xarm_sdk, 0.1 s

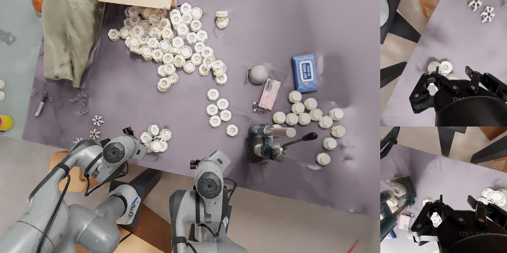R 324 -154 189, 1 -1 -100, -20 98 -1, 76. L 343 220 117, 3 17 -99, 85 51 11, 82. Camera 469 -99 1025, 0 6 -100, 19 -98 -6
right.set_servo_cartesian([323.7, -153.6, 189.2, -179.6, 0.5, -168.5])
right.set_gripper_position(738)
left.set_servo_cartesian([343.0, 220.4, 117.4, 173.5, -7.5, 122.0])
left.set_gripper_position(795)

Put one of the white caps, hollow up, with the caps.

right.set_gripper_position(748)
left.set_servo_cartesian([329.1, 160.5, 116.5, 173.7, -10.0, 112.1])
left.set_gripper_position(839)
